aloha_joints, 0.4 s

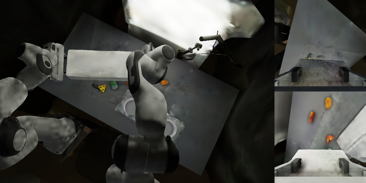R joints 7 15 13 -119 27 130 110, 527 -7 227, -14 38 -91, -90 -44 -4, 78. L joints 23 -21 4 -163 -37 140 -19, 335 369 214, 23 -33 -91, 87 50 3, 78. Camera 212 -154 1340, 16 9 -98, 48 -88 0
[0.403, -0.359, 0.063, -2.853, -0.639, 2.451, -0.331, 0.99, 0.115, 0.263, 0.235, -2.073, 0.470, 2.266, 1.913, 1.00]

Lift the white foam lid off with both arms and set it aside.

[0.451, -0.260, 0.122, -2.736, -0.613, 2.384, -0.327, 0.99, 0.206, 0.507, 0.251, -1.726, 0.365, 2.123, 1.998, 1.00]
